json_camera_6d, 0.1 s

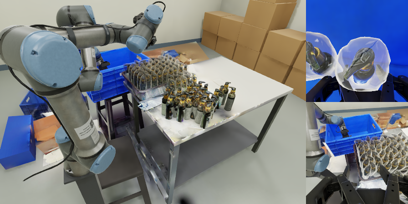R -73 -303 1002, -26 15 96, 94 -20 28, 70. L -376 -172 1603, 48 88 0, -74 40 -54, 64. Camera 761, 0 -80 -59
{"right": {"position": [-0.073, -0.303, 1.002], "rotation": [-0.235, -0.968, 0.085, 0.938, -0.202, 0.283], "gripper": 0.070}, "left": {"position": [-0.376, -0.172, 1.603], "rotation": [0.479, -0.258, -0.839, -0.736, 0.402, -0.544], "gripper": 0.064}}

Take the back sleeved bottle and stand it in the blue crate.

{"right": {"position": [-0.074, -0.303, 1.002], "rotation": [-0.235, -0.968, 0.086, 0.938, -0.202, 0.283], "gripper": 0.070}, "left": {"position": [-0.379, -0.178, 1.602], "rotation": [0.479, -0.260, -0.838, -0.736, 0.402, -0.545], "gripper": 0.064}}
